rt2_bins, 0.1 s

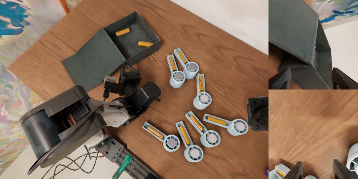R 412 -121 123, 50 7 -86, -62 -67 -41, 38. L 263 333 99, 55 81 -22, 40 -3 92, 50. Camera 57 118 704, 26 21 -94, 61 -79 -1

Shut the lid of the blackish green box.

0 128 128 127 128 128 128 152 130 127 121 124 131 124 122
